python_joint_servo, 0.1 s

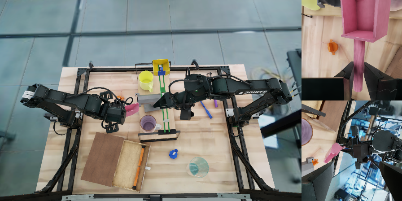R joints 3 82 79 -25 -6 -105, -25 -21 345, -12 89 -44, -27 40 88, 64. L joints -13 85 75 -78 -21 -20, 3 198 198, 35 -13 -93, -93 -18 -32, 14. Camera -304 5 1036, 40 1 -92, -1 -100 -2
right.servo_j([0.045, 1.437, 1.378, -0.430, -0.104, -1.835])
right.gripper.move(0.064)
left.servo_j([-0.228, 1.482, 1.316, -1.358, -0.365, -0.350])
left.gripper.move(0.014)

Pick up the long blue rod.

right.servo_j([0.046, 1.438, 1.383, -0.434, -0.103, -1.716])
left.servo_j([-0.228, 1.485, 1.277, -1.360, -0.389, -0.371])
left.gripper.move(0.000)
